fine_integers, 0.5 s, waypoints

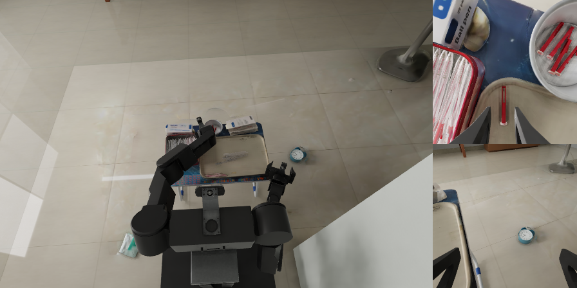R 388 -371 86, 88 -38 -30, -40 -92 0, 99. L 604 44 63, 37 14 -92, 35 -94 0, 23. Camera -197 -27 1294, 52 0 -85, -4 -100 -2
38781,-37140,8648,23047,-4824,16980,9910,60374,4351,6283,-29639,-5306,-6085,2309

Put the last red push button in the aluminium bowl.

38790,-37090,8625,23054,-4793,17012,9914,59537,3909,3640,-29632,-5932,-5458,2385
